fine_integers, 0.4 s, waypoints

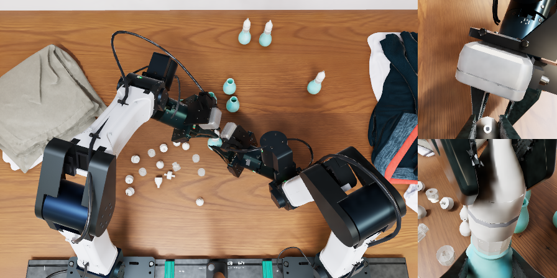R 307 5 68, 48 80 -36, 85 -52 -2, 27. L 311 11 141, -16 -80 -58, -98 19 1, 18. Camera 24 30 908, 33 -1 -94, 0 -100 1
30732,549,6844,-19293,-10719,-13112,2658,31061,1124,14119,14683,-17626,7471,1835

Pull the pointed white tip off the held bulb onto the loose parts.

30737,563,6865,-19303,-10677,-13136,1685,31261,1324,15719,14603,-17677,7554,825
